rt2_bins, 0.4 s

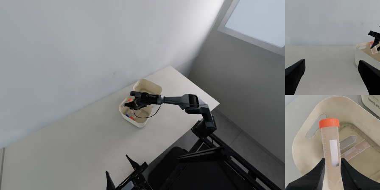R 443 32 161, 43 17 -89, -46 -81 -37, 29. L 185 293 273, 99 -4 -11, -5 -100 -5, 99. Camera 115 205 840, 44 -37 -82, -64 -77 0

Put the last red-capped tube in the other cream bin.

0 127 131 65 130 129 125 223 128 128 128 128 128 128 0
